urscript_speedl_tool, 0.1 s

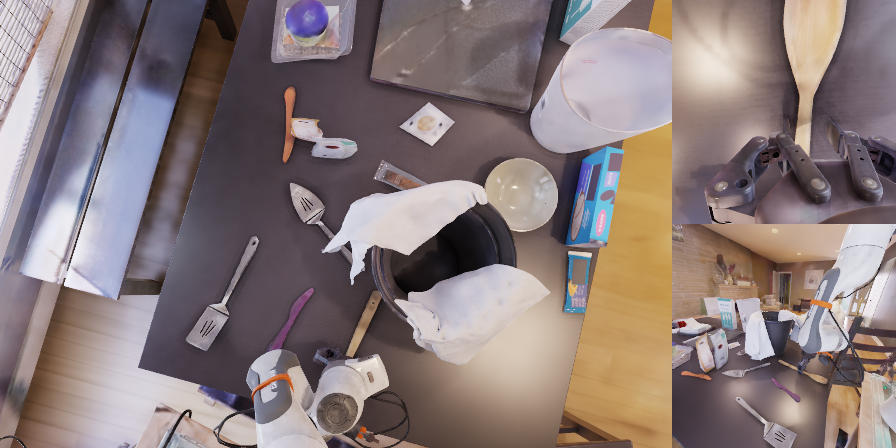R 28 1412 -149, 8 98 16, -91 0 42, 46. Camera 1431, 0 99 11, 100 0 0

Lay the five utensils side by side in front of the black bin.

speedl(in_tool([-0.023, 0.000, -0.104, 0.00, 0.01, 0.03]), a=5)
rq_move(122)
